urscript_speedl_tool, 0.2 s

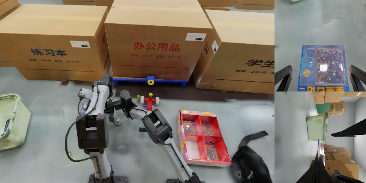R -227 727 425, -95 0 -30, -1 -100 1, 2. L -275 685 432, -70 72 4, 6 1 100, 97. Camera 863, 1 79 62, 100 -1 0

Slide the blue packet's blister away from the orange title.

speedl(in_tool([-0.002, 0.004, 0.001, 0.00, 0.00, 0.00]), a=5) # right
rq_move(255) # right
speedl(in_tool([0.001, 0.023, -0.040, -0.09, 0.00, 0.01]), a=5) # left
rq_move(0) # left
